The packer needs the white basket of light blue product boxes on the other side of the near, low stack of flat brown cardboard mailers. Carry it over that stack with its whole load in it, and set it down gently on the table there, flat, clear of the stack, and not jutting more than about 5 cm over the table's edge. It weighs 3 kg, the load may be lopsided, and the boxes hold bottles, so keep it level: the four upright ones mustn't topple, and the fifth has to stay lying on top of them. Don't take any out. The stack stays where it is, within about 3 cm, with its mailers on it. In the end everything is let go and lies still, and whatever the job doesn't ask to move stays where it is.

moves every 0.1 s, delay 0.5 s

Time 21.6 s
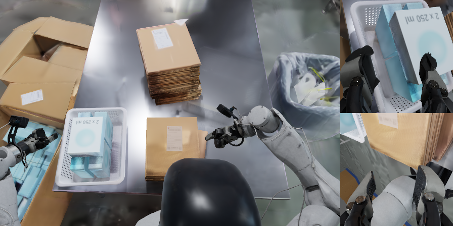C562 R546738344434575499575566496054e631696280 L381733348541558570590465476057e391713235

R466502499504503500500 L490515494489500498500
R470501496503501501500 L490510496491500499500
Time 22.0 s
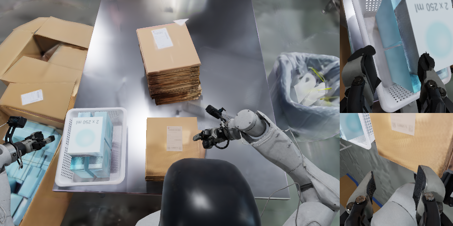C562 R533738343434575504575566496054e628698283 L378737346543565563589459481054e387705237

R469502496503502500500 L489512495490500500500
R470502497503502500500 L492510497492500499500
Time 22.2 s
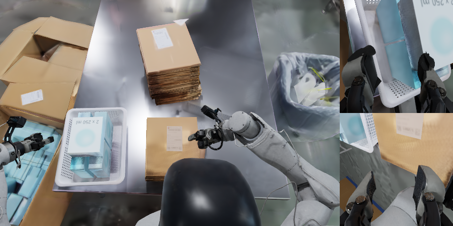C562 R528739344434575508575566496054e626699285 L376739345544568559589457483054e385701239

R467504499504503500500e482505512 L493509501492500498500
R470503497503501501500e484501511 L496508502493500497500
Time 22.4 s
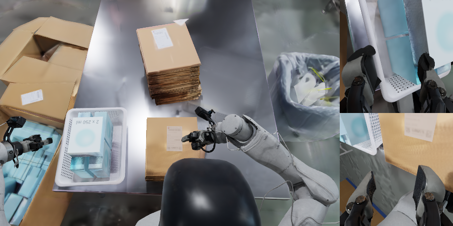C562 R522739343434575510575566497054e623701287 L375741345546571554588454485054e384697242

R472506497503501499500 L498505504495500497500e505501522
R468506501504503499500 L496509502494500497500e503488523
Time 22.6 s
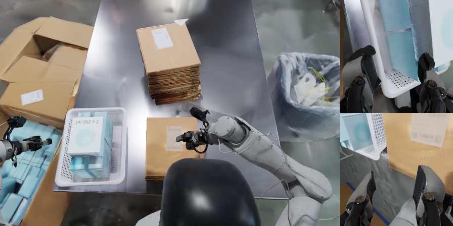C562 R515740343435575514575566496054e620703289 L373744343547574548587452488054e383692246

R470506498 L495509500494500498500
R471506499502502501500 L493509499494499499500
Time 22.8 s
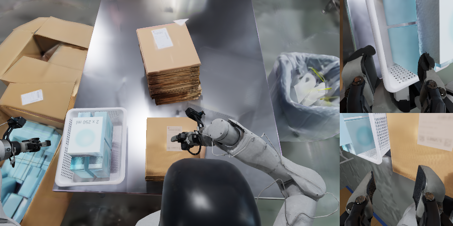C562 R510740343435574518575566496054e617705291 L371747342547577543587451491054e384693250

R468508503504504500500e476503511 L494510499495498499500
R471507498502502500500e480497511 L496509499495499500500
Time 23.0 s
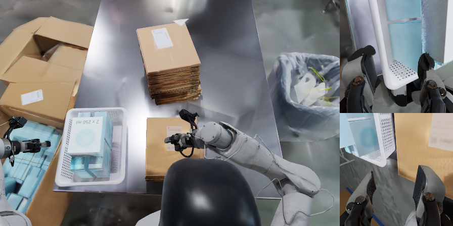C562 R504741343435574520575566497054e613706293 L371748342549578539586449494054e386695255

R473508500503502499500 L498509501497498499500
R469510504504504499500 L498511501497498498500
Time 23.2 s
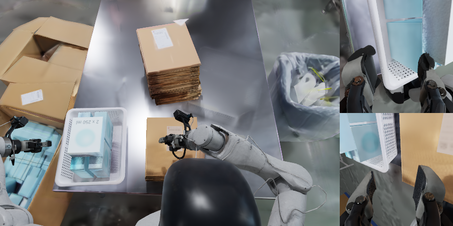C562 R497742343436573523575566497054e608708295 L371751342552578535584446495054e386693259

R472511499502502500500 L500509501498498498500
R473512500502502500500e479498507 L499509500499497499500
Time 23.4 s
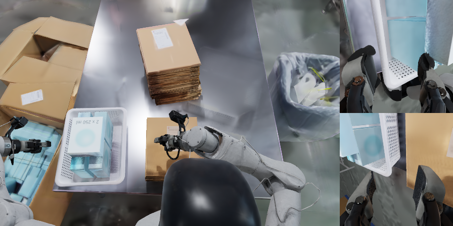C562 R492744344436573526575567496054e604710296 L369752342552578533584445498054e387691263

R471514505504503500500e475495508 L500509502501496499500
R475512502504502499500 L500509500500497499500
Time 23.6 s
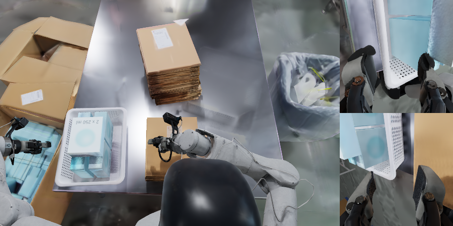C562 R486745343437572529575567497054e599710298 L369754342552579532583445501054e388690266

R477514503 L501507499501496499500
R476517504501501499500e476497505 L502507501502495499500
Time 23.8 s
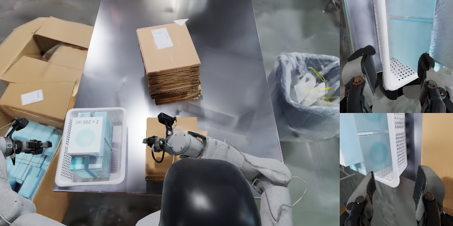C562 R480747344438571532575566496054e594712299 L369756343553578532582443503054e389690268

R477517504502501499500e477494505 L501507498501496499500
R488509503 L501505499
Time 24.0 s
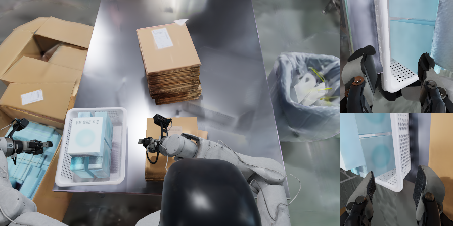C562 R475749345438570535574567496054e589712300 L369758343553578533582442504054e389691268

R492508503 L500503499501499500500
R492509505 L501502500502498500500
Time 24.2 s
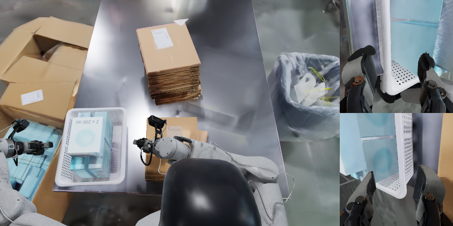C562 R470751345439570538574567497054e584712301 L369759344553577535581442506054e388691267

R491510503e490491504 L501503499
R493510502e492490504 L500503498500498500500
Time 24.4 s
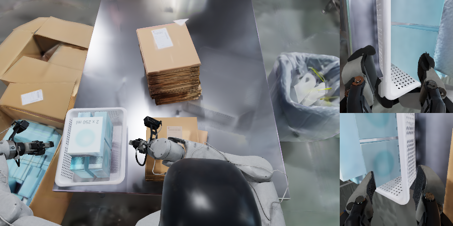C562 R465755346439570539574567496054e580712302 L369760344552576538580441508054e387691264

R495506504 L500502500
R495505503 L500502499501499500500
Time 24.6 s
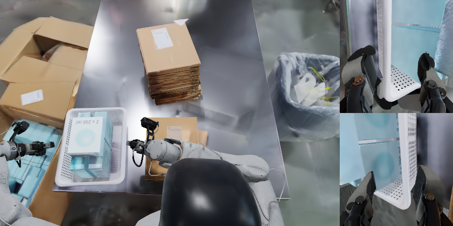C562 R462757346440569540575566497054e577711302 L370761344552576540580441509054e387691263

R495505502
R495506502 L500502499501499500500
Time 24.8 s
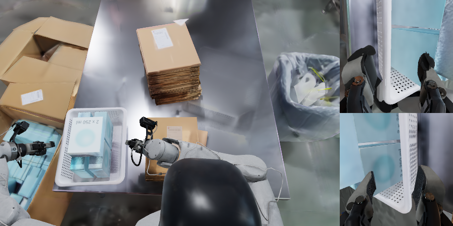C562 R460758347440569539574567497054e575711302 L370761344551575541580441509054e386690262

R495506501e494493502
R497504500e496493502
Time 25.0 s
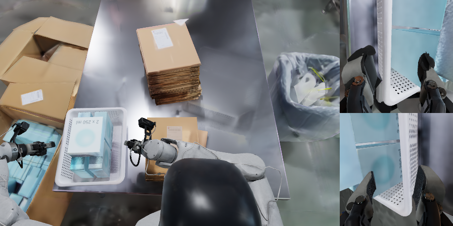C562 R459760348440569540575566497054e574709303 L370762345551575542580441510054e386690261

R500501502
hold
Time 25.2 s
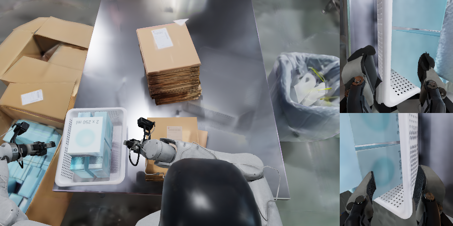C562 R458761348440569540575566497054e572709303 L370762345550575543580441510054e386690260

hold
hold
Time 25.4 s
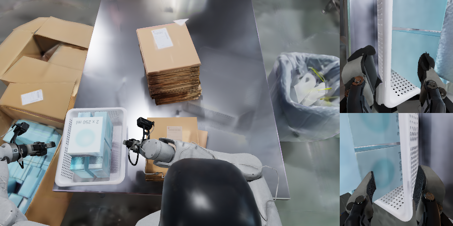C562 R457762349440569540575567497054e571709303 L370762345550574544580441510054e386690260

hold
R493507504 L504510503
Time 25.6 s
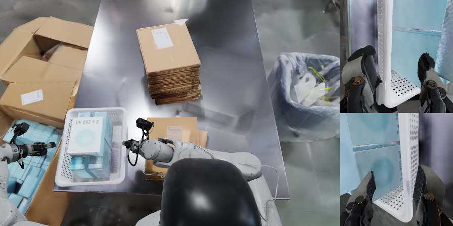C562 R457763349440570539575566497054e571707304 L370762345550574544580441510054e386690260

R487516507 L507519507
R486522507 L511525507499500500500
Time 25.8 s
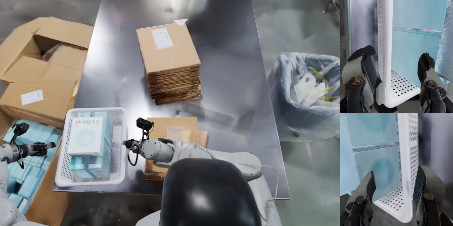C562 R457763349440570540575566497054e571707304 L370762345550574544580441510054e386689260

R487524507 L510524508
R488524507 L510524508
R488525507 L511524509
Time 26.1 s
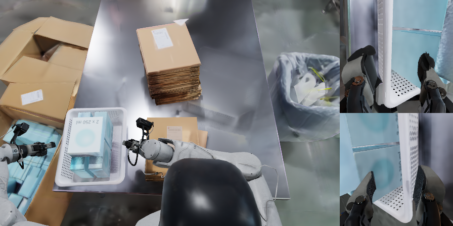C562 R456763349440569540575566497054e570707303 L370763345550574545580440510054e386690260

R488525507 L511523508
R488524508 L511523508
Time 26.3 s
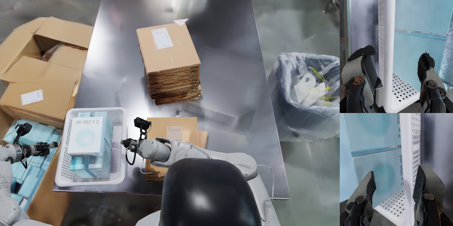C562 R453766351440569540575567498054e566708303 L372767346550574545580440510054e387692262

R492517505499500500460 L508516506500500500460
R496511502499500500460 L506510504500500500460
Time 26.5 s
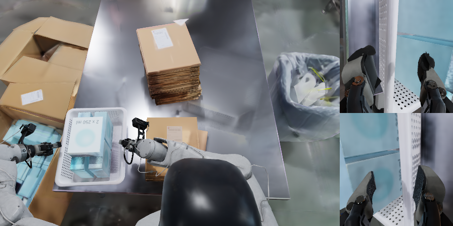C562 R451771353440569540575567498054e562709302 L373771348550574545580441511054e388694264

R499506501500500500460 L502504502500500500460
R499503499500500500478 L502502501500500499479
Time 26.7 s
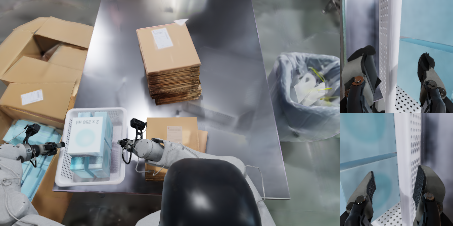C562 R448775354440569540575567498054e557710300 L375776350550574545580441511054e390697266

R497500498500500500484 L503501501500500499484
R497500498500500500484 L503501501500500500484
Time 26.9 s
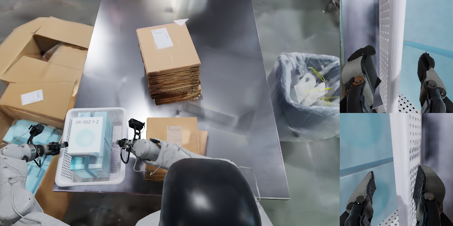C562 R446779356440569540574567497047e552711298 L377780352550574545580440511047e391700269

R498497498500500500484 L503497501500501500484
R498493497 L504494501
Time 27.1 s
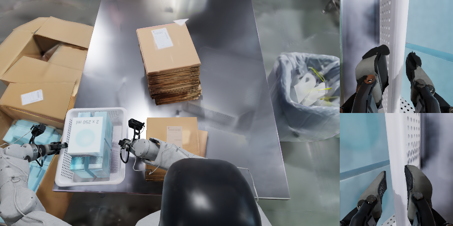C562 R445781357440569540575566497019e550712297 L378782352549575545580441511020e392701269

R498485497 L503486501
R496477499 L502478502
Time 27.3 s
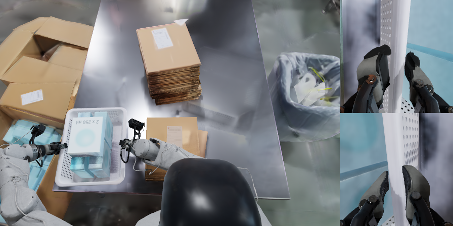C562 R445781357440569540575566497017e550712297 L377782352549574545580440511018e392701270

R494468501e507496504 L500469505
R493462504501499503490e508495505 L499464508504499499490
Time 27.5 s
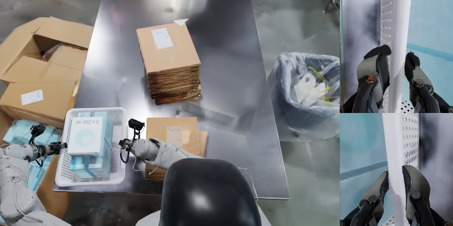C562 R445781357440570540575566497017e550712297 L377782352549575545580441512018e392701269

R493472503501500504490 L499473509504499499490
R493483502501500503490 L499484509504499499490
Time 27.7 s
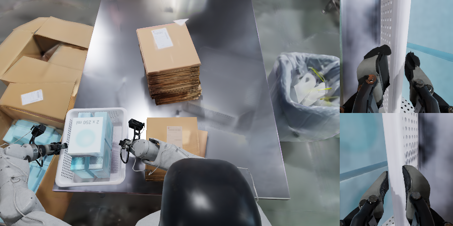C562 R446781356441571540576565496017e550711297 L378781351549575543580441512018e391700269

R495489501 L500489509503499499490
R495490501 L500489509503499499490
